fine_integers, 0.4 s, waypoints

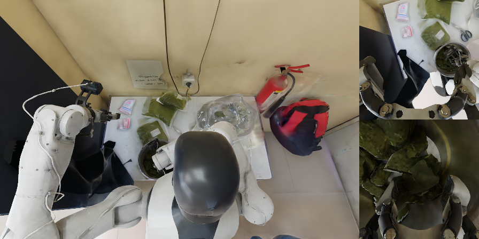R 254 120 78, 23 5 -97, 51 -86 8, 78. L 354 349 508, 53 -13 -84, -25 -97 0, 120. Camera 15 55 1183, 41 -2 -91, -2 -100 2
25385,11994,7760,29897,8386,3705,7797,35433,34885,50832,29287,-3697,8619,12020

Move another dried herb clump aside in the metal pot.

25805,11674,5516,29854,8395,3776,7668,35433,34884,50832,29287,-3697,8619,12020
